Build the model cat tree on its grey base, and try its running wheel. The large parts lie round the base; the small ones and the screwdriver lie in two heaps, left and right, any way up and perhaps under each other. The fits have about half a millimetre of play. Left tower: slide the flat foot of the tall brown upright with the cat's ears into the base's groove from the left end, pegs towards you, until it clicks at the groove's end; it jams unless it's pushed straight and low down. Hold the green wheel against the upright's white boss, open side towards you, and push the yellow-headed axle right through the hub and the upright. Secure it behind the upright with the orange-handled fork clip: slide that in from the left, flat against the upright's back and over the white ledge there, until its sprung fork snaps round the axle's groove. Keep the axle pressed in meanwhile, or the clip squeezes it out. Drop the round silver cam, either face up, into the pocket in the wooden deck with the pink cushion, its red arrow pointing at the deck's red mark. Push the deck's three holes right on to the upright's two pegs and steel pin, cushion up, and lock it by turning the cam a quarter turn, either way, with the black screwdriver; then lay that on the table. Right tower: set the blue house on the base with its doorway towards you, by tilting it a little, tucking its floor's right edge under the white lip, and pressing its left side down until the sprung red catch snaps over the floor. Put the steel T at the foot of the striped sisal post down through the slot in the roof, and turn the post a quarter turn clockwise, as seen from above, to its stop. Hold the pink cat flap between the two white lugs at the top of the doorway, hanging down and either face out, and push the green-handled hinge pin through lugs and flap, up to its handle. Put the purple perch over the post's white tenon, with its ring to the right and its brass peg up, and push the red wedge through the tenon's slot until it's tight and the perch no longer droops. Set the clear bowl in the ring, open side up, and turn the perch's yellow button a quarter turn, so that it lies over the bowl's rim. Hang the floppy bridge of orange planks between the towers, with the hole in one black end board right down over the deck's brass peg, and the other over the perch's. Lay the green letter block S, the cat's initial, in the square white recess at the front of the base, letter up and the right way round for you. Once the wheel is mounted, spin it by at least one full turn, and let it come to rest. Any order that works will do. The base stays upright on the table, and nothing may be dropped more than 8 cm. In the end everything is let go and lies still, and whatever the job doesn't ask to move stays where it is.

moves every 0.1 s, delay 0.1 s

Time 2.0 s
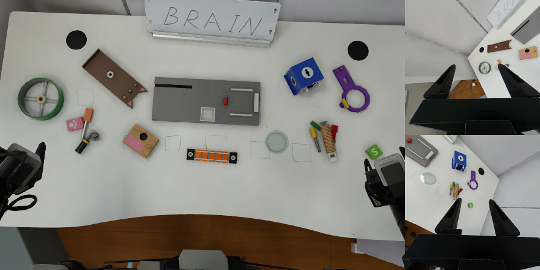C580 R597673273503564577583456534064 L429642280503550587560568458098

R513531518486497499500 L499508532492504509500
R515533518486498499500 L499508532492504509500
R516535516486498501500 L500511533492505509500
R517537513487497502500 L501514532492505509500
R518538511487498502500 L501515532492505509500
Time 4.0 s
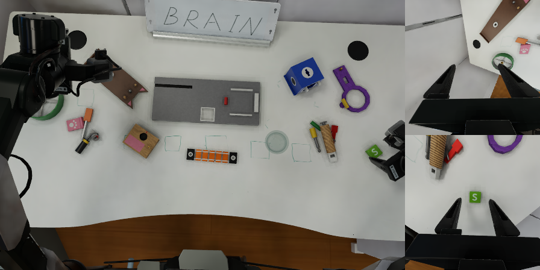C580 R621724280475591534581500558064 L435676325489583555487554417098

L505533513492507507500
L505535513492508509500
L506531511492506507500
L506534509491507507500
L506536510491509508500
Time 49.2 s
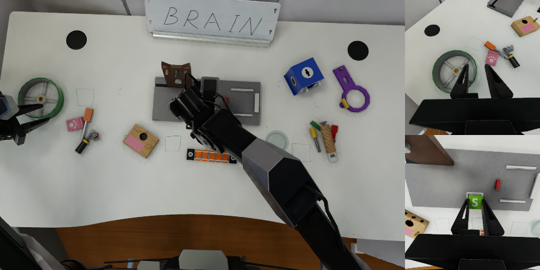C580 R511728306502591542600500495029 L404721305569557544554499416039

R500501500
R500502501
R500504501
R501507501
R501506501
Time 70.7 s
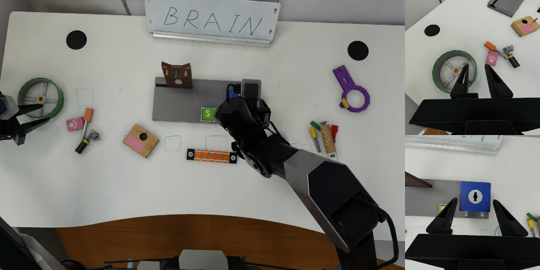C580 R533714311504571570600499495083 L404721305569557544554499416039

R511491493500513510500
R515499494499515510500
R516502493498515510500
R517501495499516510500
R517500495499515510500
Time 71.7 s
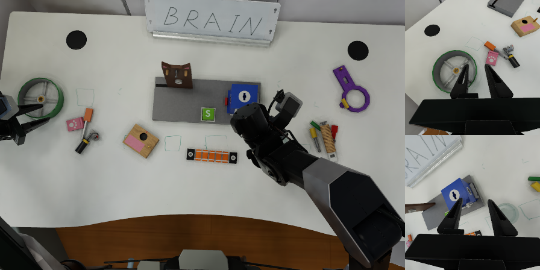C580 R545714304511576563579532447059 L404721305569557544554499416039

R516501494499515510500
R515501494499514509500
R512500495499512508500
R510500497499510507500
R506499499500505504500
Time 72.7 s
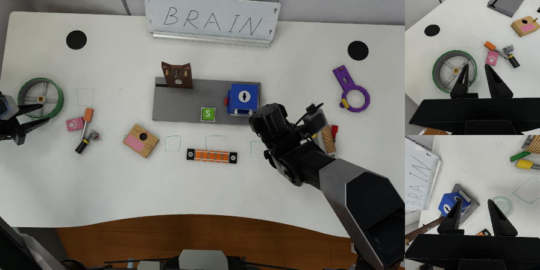C580 R554716300513581557546546424059 L404721305569557544554499416039

R503499499
R501498500
hold
hold
hold
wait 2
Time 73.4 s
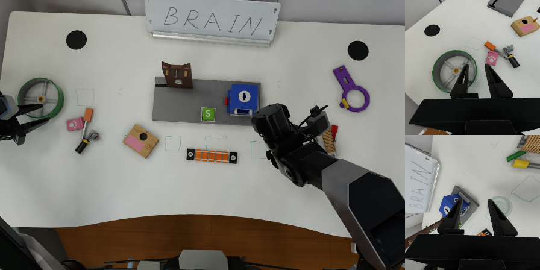C580 R555716300513582556543547422059 L404721305569557544554499416039

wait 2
R506501498499506504500
R512503495499513509500
R516503494499515510500
R515503494498515510500
R514502495499515511500
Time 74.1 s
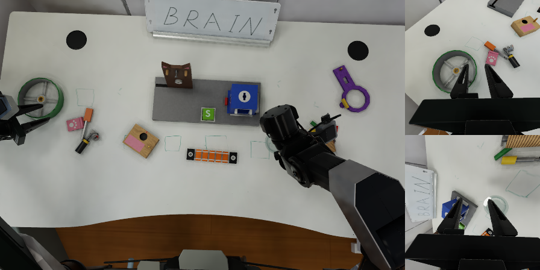C580 R559717297513584553522549416059 L404721305569557544554499416039

R515502495499515510500
R515503495499515510500
R514502495499515511500
R515502495499515511500
R515502495499515510500
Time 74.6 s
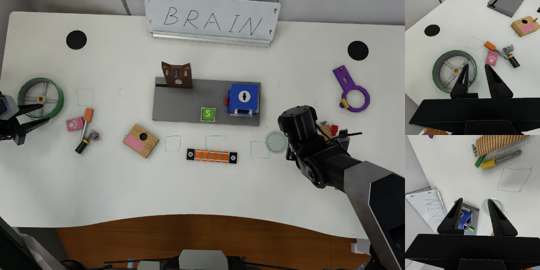C580 R566719294510588547488548413059 L404721305569557544554499416039

R515502495499515510500
R514503495499515510500
R515503495499515510500
R515503495499515511500
R515502495499515511500
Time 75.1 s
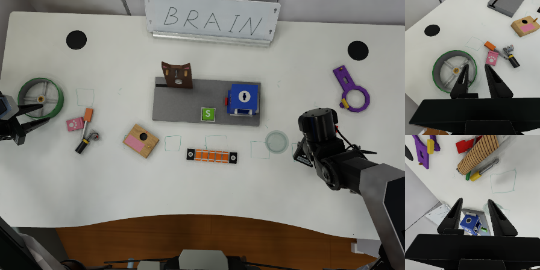C580 R573721291505590543456541420059 L404721305569557544554499416039

R515502495499515510500
R514502495499515510500
R515503495498515510500
R515503495499515510500
R515503495499515510500
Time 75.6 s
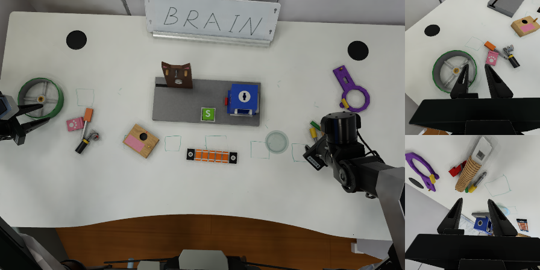C580 R580722288499591541429528435059 L404721305569557544554499416039

R514503494499515510500
R515503495499516510500
R509502497499509506500
R509502498499507505500
R508501498500509507500
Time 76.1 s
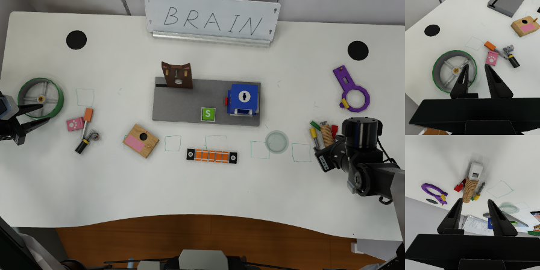C580 R586724285494592540413514453059 L404721305569557544554499416039

R510502497499510506500
R506501498500505503500
R505501499500504503500
R505501498500506504500
R507502498499508505500
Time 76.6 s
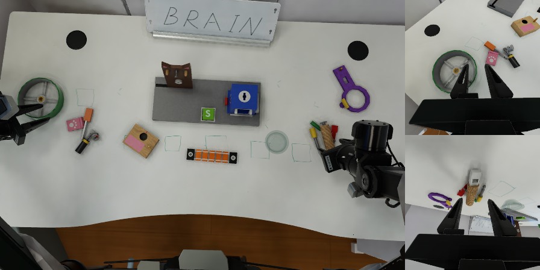C580 R589724284490591540407506464059 L404721305569557544554499416039

R507502498499507505500
R506501499500505503500
R503501500
hold
hold
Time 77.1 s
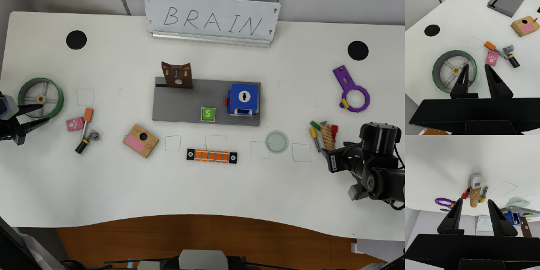C580 R592725283489591541404500473059 L404721305569557544554499416039

hold
R500506501500500500472
R499511501500500500472
R499516500499500500484
R499517499
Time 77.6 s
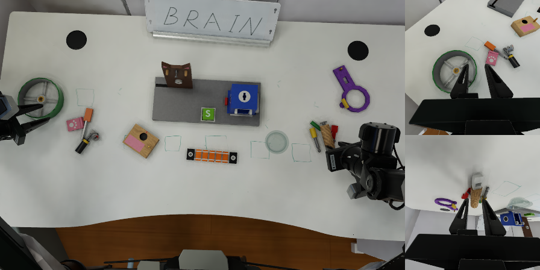C580 R592726284489590542404501473032 L404721305569557544554499416039

R499517499
R499517500
R500512499
R500507498
R500502499
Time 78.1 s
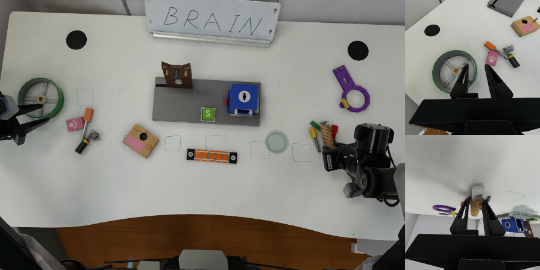C580 R592732284489590541404500473031 L404721305569557544554499416039

hold
R500501500500500500469
R500501500500500500468
R500501500499500500476
R500501500499500500476
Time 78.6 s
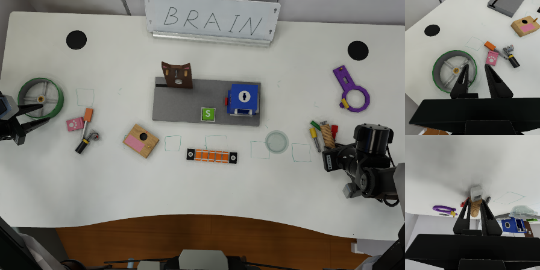C580 R592732284489590541404500473025 L404721305569557544554499416039

R500501499499500500476
R500494499
R500486499
R500480500
R500475504
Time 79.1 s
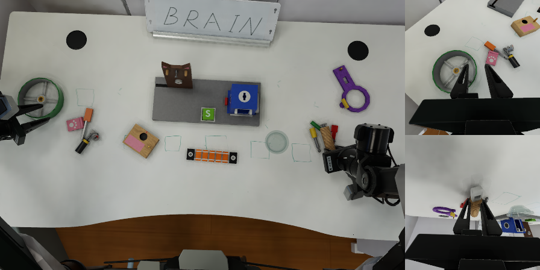C580 R592731282488592537404499473025 L404721305569557544554499416039

R500481506504500500490
R500489505503500500490
R500495503
R500496503
R500496503
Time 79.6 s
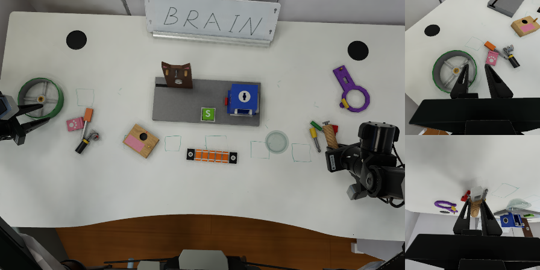C580 R592726283489591539404499473025 L404721305569557544554499416039

R500496503
R500497502
hold
hold
hold
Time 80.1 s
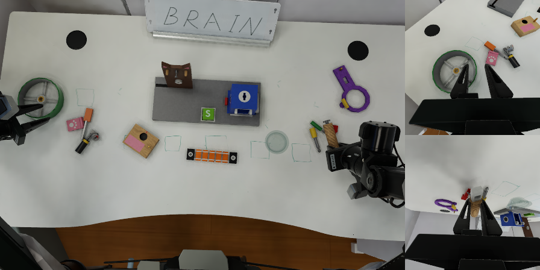C580 R592726284489591540404500473025 L404721305569557544554499416039

hold
R495491502503492498490
R491483505505485497490
R488479507507482497490
R487479508508482496490
R487482506508482496490
R487484506508482497490
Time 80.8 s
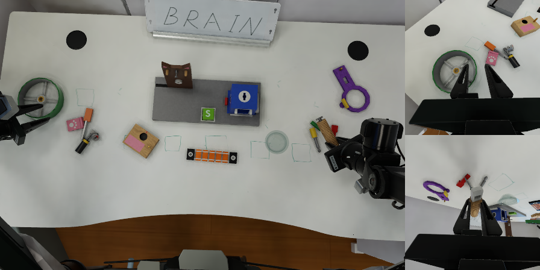C580 R588718286484588544414509450025 L404721305569557544554499416039

R488485506508482497490
R488486506508482496490
R487486506508482495490
R487487506508482496490
R488488506509483496490
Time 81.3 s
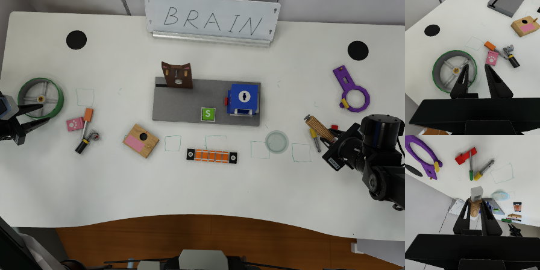C580 R582712289475584549436523427025 L404721305569557544554499416039

R488489506509483495490
R487489506509483495490
R487488506509483496490
R488489506509483496490
R488490506510484495490
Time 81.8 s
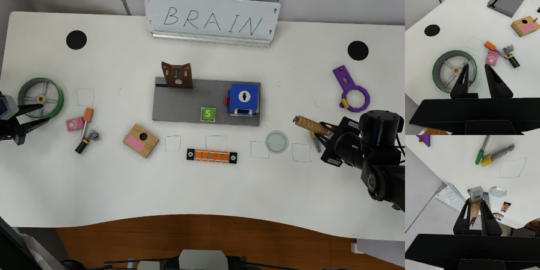C580 R576707292467579552463540416025 L404721305569557544554499416039

R488491506510484495490
R487491505510483495490
R488491506510484495490
R487491506511484495490
R487492506511484495490
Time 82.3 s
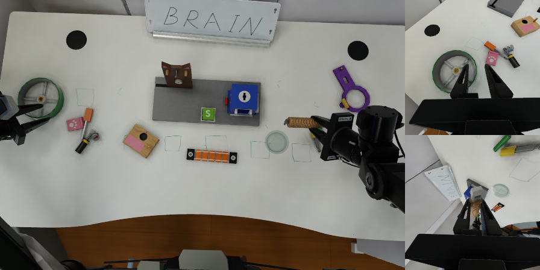C580 R571702295460574554492556418025 L404721305569557544554499416039

R488493506511484495490
R488494506511485495490
R488495506511485495490
R492498503506491497490
R493499503505492497490
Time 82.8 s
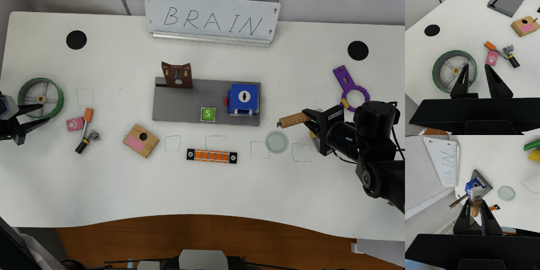C580 R566698298452567556518570432025 L404721305569557544554499416039

R492498503507491497490
R491498503507490497490
R495501501504494498490
R495501502503495498490
R493500502505493497490
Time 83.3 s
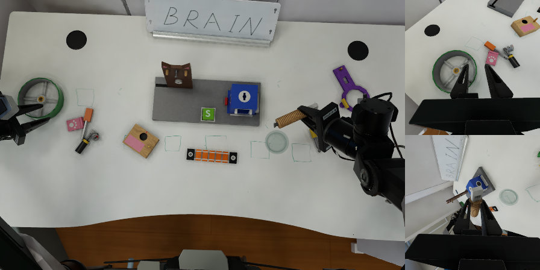C580 R563696299448564557530575442025 L404721305569557544554499416039

R492499503507491497490
R494499502506493498490
R497501501502496499490
R498502500
R498502500
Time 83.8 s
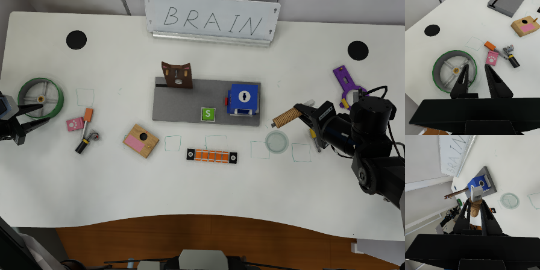C580 R561695301445562557538579451025 L404721305569557544554499416039

R499502500
R499503499
R499502499
hold
hold
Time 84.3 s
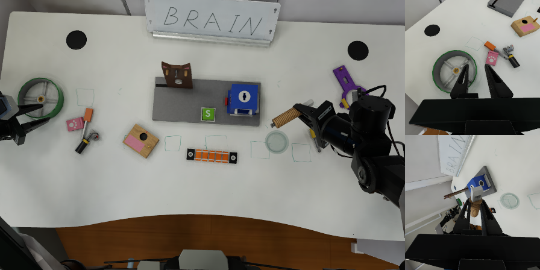C580 R560696301445562556539578451024 L404721305569557544554499416039

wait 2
R496498502505495498490
R491496504511489495490
R488496506513487495490
R488496506513487495490
R489496507513487495490
R489496506513487495490
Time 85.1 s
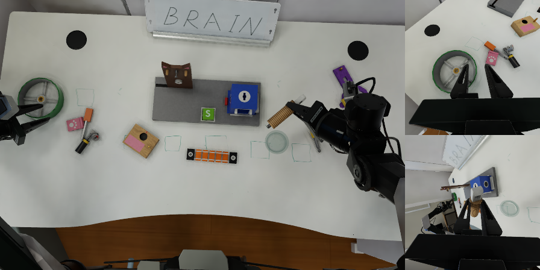C580 R556694302439557555554581476024 L404721305569557544554499416039

R490497507513488495490
R489497507514488495490
R489497507514488495490
R489498506514488495490
R489498506514488495490
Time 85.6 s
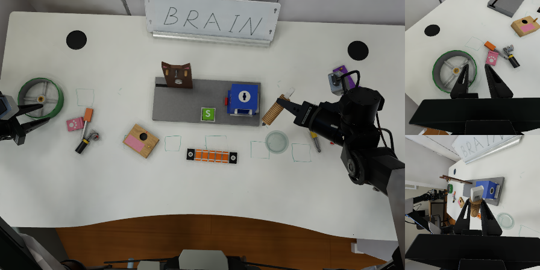C580 R551692305432550554564576509024 L404721305569557544554499416039

R489498506514488495490
R489499507515489495490
R489499507515489496490
R488500506514489496490
R489500506515489496490
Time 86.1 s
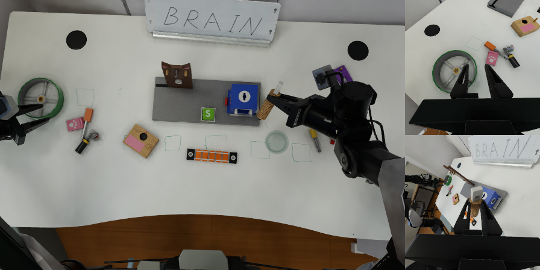C580 R545692308426544551566563542024 L404721305569557544554499416039

R489501506515489496490
R489502507515490495490
R489502507516490496490
R489501506516490496490
R490504506515491496490
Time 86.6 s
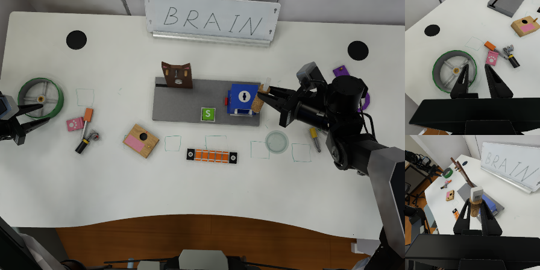C580 R540691311420537547559540569024 L404721305569557544554499416039

R489504506515490496490
R489505506515491497490
R490505506513493497490
R493504504510494498490
R494504503508495499490
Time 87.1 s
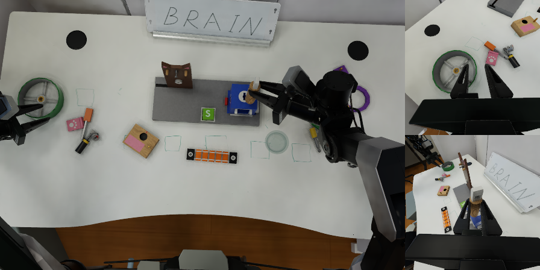C580 R535693313415532543549516585024 L404721305569557544554499416039

R495504504508496499490
R495506504508496498490
R495506503508496498490
R496504503505497499490
R498502502
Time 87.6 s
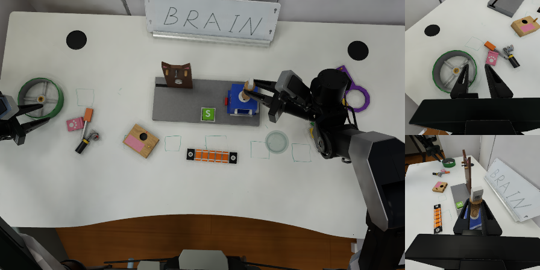C580 R532695314413529540543503590024 L404721305569557544554499416039

hold
hold
hold
R501502500
R501505499500501501490
R501507499
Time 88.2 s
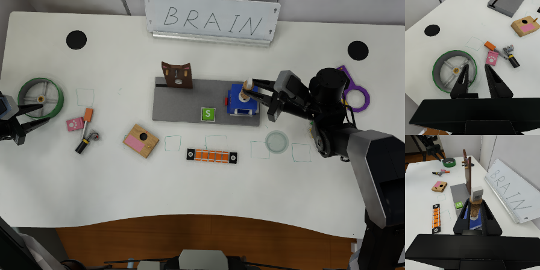C580 R532696315413528540542501591024 L404721305569557544554499416039

R501507498
R501504499
R501502500
R501503501
R501504501
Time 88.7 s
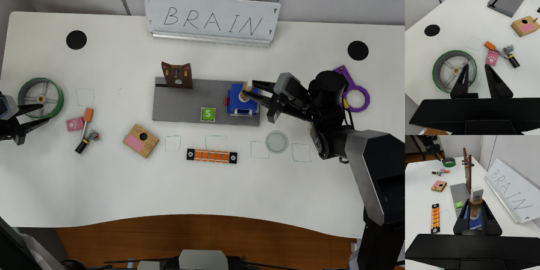C580 R532697314413528540542501591024 L404721305569557544554499416039

R501504500
R501505500
R501506500
R501506501
R501504500
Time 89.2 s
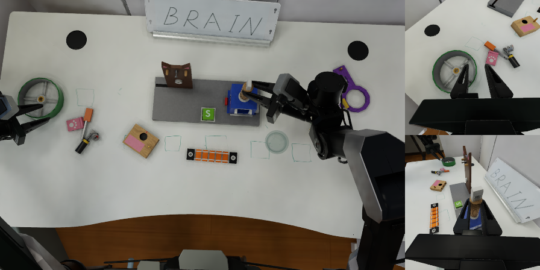C580 R532698314413527540542501591024 L404721305569557544554499416039

R501504500
R501504500
R501504500
R501504500
R501503500
R501503500
R500503500
R500503500
R500503500
R500502500
R500502500
R501502500
R501502500
R500502500
hold
R501499499
R501496499
R500496499
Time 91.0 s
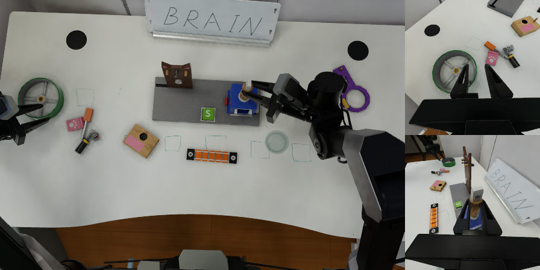C580 R532699315413528541543501590024 L404721305569557544554499416039

R499492499
R499491500
R499491500
R499494500
R499497499503499501490
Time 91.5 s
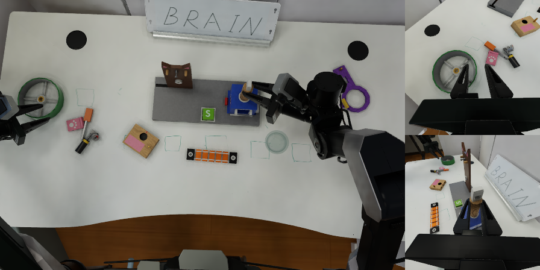C580 R532700315413529541543503590025 L404721305569557544554499416039

R500497500
R500496500
R499495500
R499495499
R499495500
R499495500
R499495500
R499496500
R500496500
R500497500
R500498500
hold
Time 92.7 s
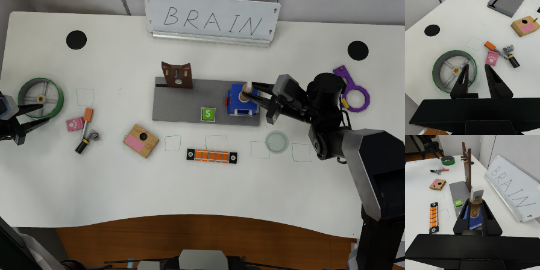C580 R532700314413528541543502590025 L404721305569557544554499416039

R499501500501500499490
R499503500502501499490
R499503500
R499502500
hold
hold
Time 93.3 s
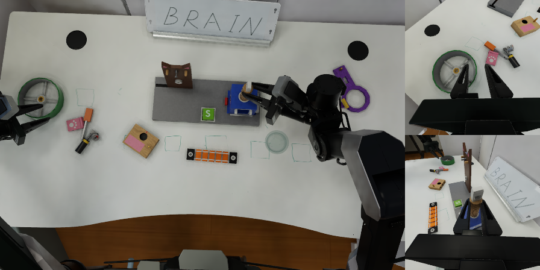C580 R532700314413528542543500590025 L404721305569557544554499416039

hold
hold
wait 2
R500500500500506500490
R501498501500512500490
R501498500501515500490
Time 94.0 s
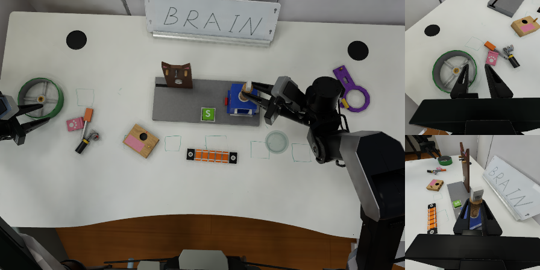C580 R532700315416528547548500587025 L404721305569557544554499416039

R500498500501515500490
R500498499500515500490
R501498499500515500490
R501498499501514500490
R501499499501514500490
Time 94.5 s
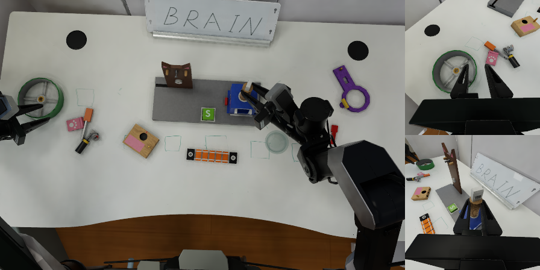C580 R532700315432528568570500571025 L404721305569557544554499416039

R501499500500515500490
R501499500500515500490
R501500500500515500490
R501500500500514500490
R500500500500514500490
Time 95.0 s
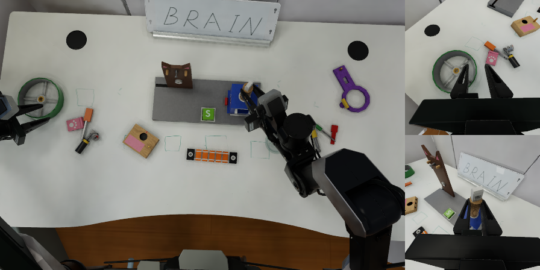C580 R533700315452528583587500550025 L404721305569557544554499416039

R500499500500515500490
R500499500500515500490
R500500501500515500490
R500500501500515500490
R500500501500514500490
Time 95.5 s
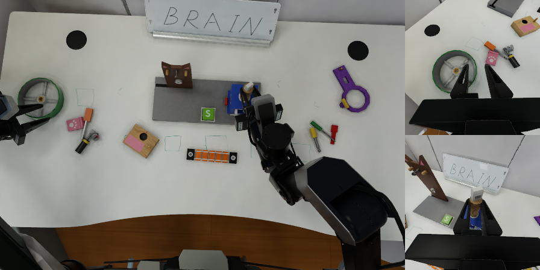C580 R533700315477528593597500524025 L404721305569557544554499416039

R500500501500514500490
R500500501500515500490
R500500501500515499490
R500500501500515499490
R501500501500515500490
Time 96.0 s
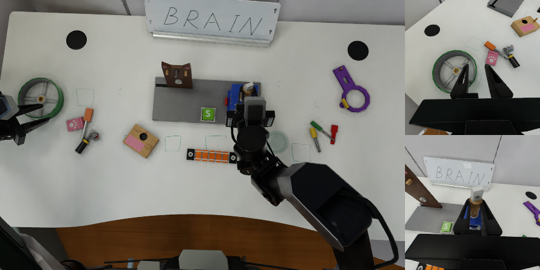C580 R533700315502528596600499498025 L404721305569557544554499416039

R501500501500515500490
R500500501500515499490
R500500501500515499490
R501500501500515499490
R501500501500515499490
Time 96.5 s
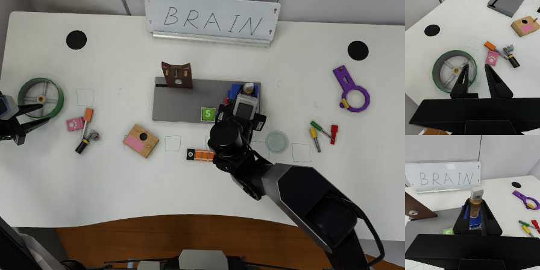C580 R534700315528528592596500471025 L404721305569557544554499416039

R500500501500515499490
R500500501500515499490
R500500501499509499490
R500500501499503498490
hold
